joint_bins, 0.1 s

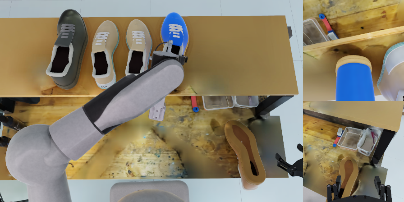R joints -68 43 108 -123 53 59 67, 249 -433 274, 75 30 -58, 37 -93 0, 69. L joints -132 0 109 -57 -2 -42 -65, 545 -72 347, 56 -14 -82, 21 98 -2, 64. Camera 151 -7 1118, 31 -1 -95, -1 -100 0

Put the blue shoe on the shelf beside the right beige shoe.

128 128 128 128 128 128 128 255 128 128 129 127 128 129 129 83
